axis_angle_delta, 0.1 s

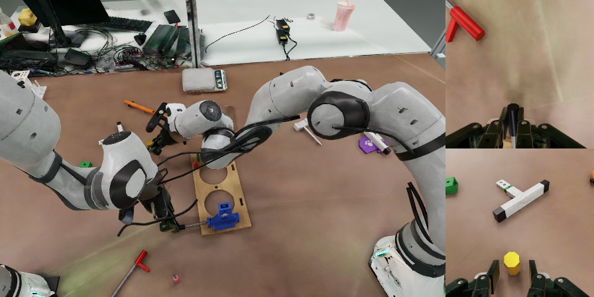R 490 196 28, 29 64 -71, 91 -41 0, 41. L 159 114 32, -23 -26 -94, 96 10 -26, 15. Camera -202 3 857, 62 -6 -79, -10 -99 0

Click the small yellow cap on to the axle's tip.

right position: 0.2 0.9 -0.6; rotation: 0.67 -0.57 0.48 0.3; gripper: 4.1
left position: 0.0 0.0 0.0; gripper: 0.0
